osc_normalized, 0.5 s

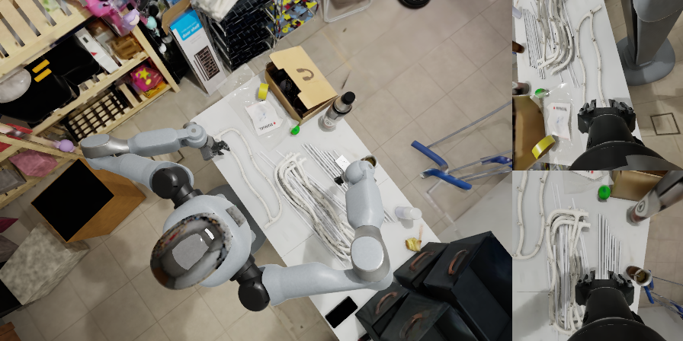R 551 -167 175, 11 0 -99, 99 0 11, 36. L 214 288 99, 25 -25 -94, -92 25 -31, 39. Camera 166 -11 1401, 8 10 -99, 77 -64 0

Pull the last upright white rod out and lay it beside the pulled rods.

done
